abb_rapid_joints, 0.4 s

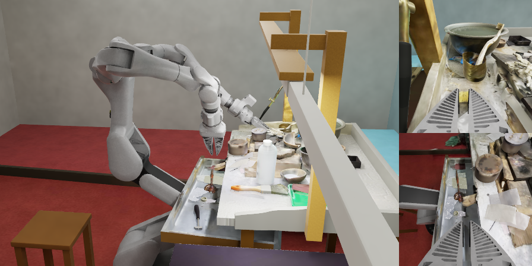R joints 60 -67 -156 -118 53 -26 50, 430 -196 281, 4 42 -91, 100 -10 0, 13. L joints -6 69 121 -115 -100 -2 39, 686 246 222, 82 -7 -56, -8 -100 0, 20. Camera 515 -1769 938, -9 94 -34, 100 9 0
T_ROB_R: MoveAbsJ [60.2,-67.1,-155.7,-118.4,53.3,-26.0,49.5], vmax, fine, tool0;
T_ROB_R: g_MoveTo 13.2;
T_ROB_L: MoveAbsJ [-5.9,69.0,120.8,-115.0,-99.8,-1.9,39.1], vmax, fine, tool0;
T_ROB_L: g_MoveTo 20.0;

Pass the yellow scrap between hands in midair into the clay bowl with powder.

T_ROB_R: g_MoveTo 15.3;
T_ROB_L: MoveAbsJ [-10.1,71.6,119.6,-118.2,-102.1,2.5,40.3], vmax, fine, tool0;
T_ROB_L: g_MoveTo 16.3;
